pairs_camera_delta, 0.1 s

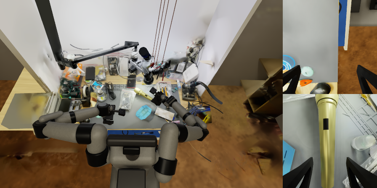R 101 38 1322, -50 4 87, 57 -74 36, 53. L -214 170 1125, -1 57 82, -2 82 -57, 89. Camera 1172, 3 -55 -84

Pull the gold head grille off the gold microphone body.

R: position x=-18 y=+2 z=+22 rotation rx=-0.3 ry=-0.8 rz=-0.2 grip=+1 | L: position x=-1 y=+1 z=+0 rotation rx=-0.2 ry=-0.1 rz=-0.1
